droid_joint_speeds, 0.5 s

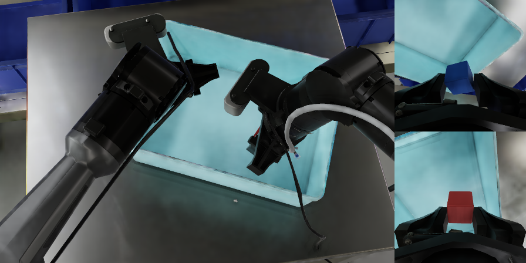R joints 29 92 -79 7 66 -22, 304 -100 128, 15 22 -96, -76 65 3, 34. L joints -41 109 -104 17 68 -51, 395 39 153, 45 -5 -89, -9 99 -10, 42. Camera 66 29 763, 38 -5 -92, -14 -99 0

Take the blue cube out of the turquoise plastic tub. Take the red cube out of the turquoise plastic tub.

[0.50, -0.18, 0.07, -0.26, 0.00, 0.94, 0.76, 0.35, -0.15, 0.15, -0.19, -0.10, 0.57, 0.76]
